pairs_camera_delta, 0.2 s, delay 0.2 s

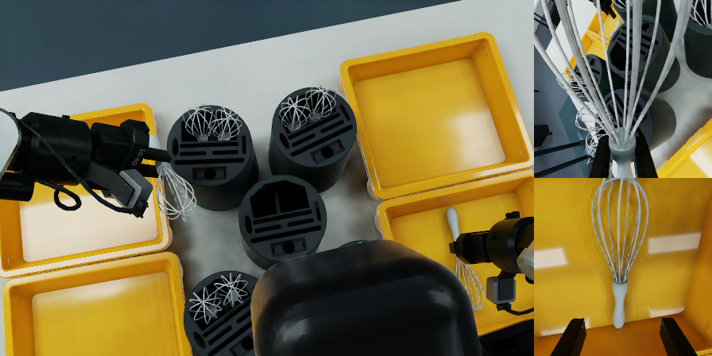R 391 129 1012, -11 13 98, -99 7 -12, 63. L -159 -21 799, 74 11 66, -45 81 37, 14. Camera 1097, 0 -23 -97

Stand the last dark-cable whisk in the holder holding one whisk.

R: grip=+1 | L: position x=+35 y=+9 z=+3 rotation rx=-7.0 ry=+6.5 rz=-4.8 grip=-14
